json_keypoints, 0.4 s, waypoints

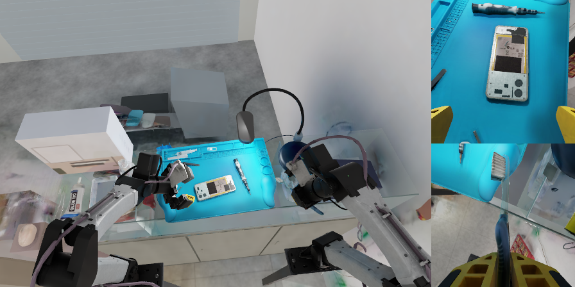R 164 -251 161, 21 12 -97, 40 -92 -3, 10. L 267 107 88, 19 -70 -69, -96 -28 3, 94. Camera -88 20 909, 53 -3 -84, -10 -99 -2
{"right": {"points": [139.0, -265.4, 277.0, 158.3, -237.6, 160.9, 170.0, -264.8, 160.1]}, "left": {"points": [244.3, 191.8, 170.2, 211.9, 91.1, 89.8, 321.1, 123.3, 86.2]}}

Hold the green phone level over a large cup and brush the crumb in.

{"right": {"points": [127.0, -280.2, 287.3, 153.7, -259.0, 171.8, 160.6, -277.8, 171.7]}, "left": {"points": [245.4, 182.6, 162.7, 206.7, 81.7, 85.5, 318.0, 105.9, 82.2]}}
